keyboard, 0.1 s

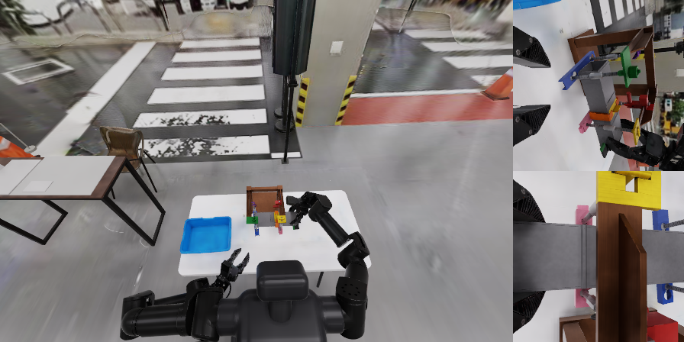R 181 1210 636, -40 92 -1, -2 0 100, 72. L -107 1170 407, 45 34 82, 88 0 -48, 44. Camera 1376, -2 76 65, 100 3 0

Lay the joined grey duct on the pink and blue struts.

R> a2 x40
